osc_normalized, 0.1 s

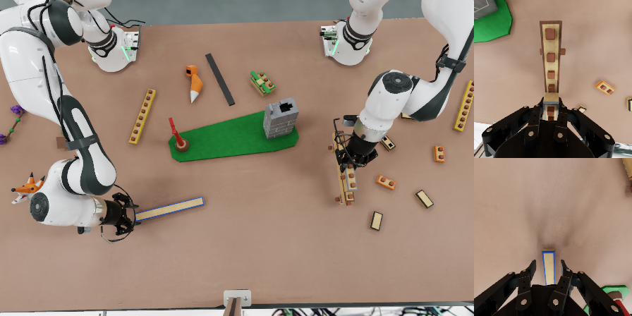R 707 -344 44, -8 32 -94, -98 -22 0, 58. L 578 395 127, 32 -6 -94, -1 100 -7, 32. Camera 867 30 1046, -34 -1 -94, 2 100 -2

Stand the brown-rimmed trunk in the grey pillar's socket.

[0.000, 0.000, 0.000, 0.000, 0.000, 0.000, -0.28, -0.014, -0.014, 0.034, -0.014, 0.045, 0.103, 1.00]
